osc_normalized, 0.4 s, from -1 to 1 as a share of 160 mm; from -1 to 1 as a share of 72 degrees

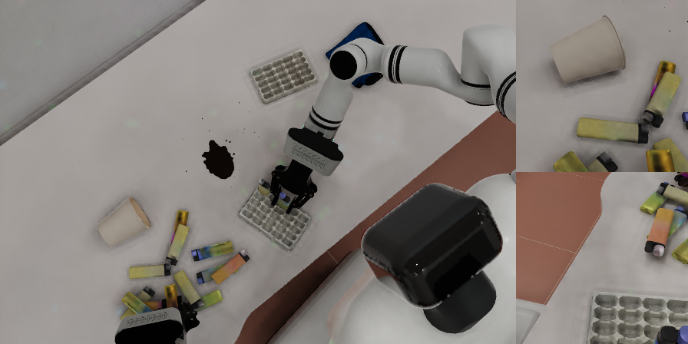R 262 -33 21, -16 63 -76, 97 25 0, 26. L 265 249 51, 50 -32 -81, -54 -84 0, 22. Camera 117 178 1203, 18 -18 -97, -70 -71 0

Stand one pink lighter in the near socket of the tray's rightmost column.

[0.000, 0.000, 0.000, 0.000, 0.000, 0.000, 0.15, -0.081, -0.324, 0.197, -0.243, 0.067, 0.206, 1.00]
